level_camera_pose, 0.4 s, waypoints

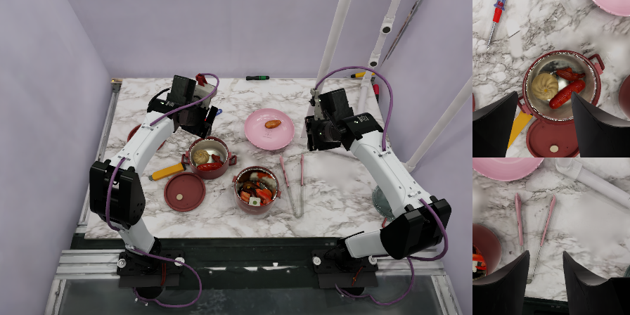R 257 772 485, -9 85 53, 98 -1 18, 39. L -104 803 563, 35 79 51, 86 -5 -51, 61. Camera 972, 1 87 49, 100 -1 0
R564693371491585553598499518039 L474701391535579551586495449061

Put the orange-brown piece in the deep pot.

R602688359512583554598499479038 L517711412570563534545498411056
